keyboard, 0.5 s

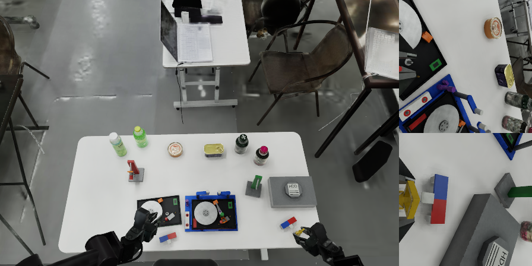R 438 1390 277, -39 71 59, 83 0 56, 40. L -185 1298 323, 39 64 66, 88 -6 -47, 17. Camera 1437, 0 87 49, 100 0 0

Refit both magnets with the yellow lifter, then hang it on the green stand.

R> a1 f1 w1 x40
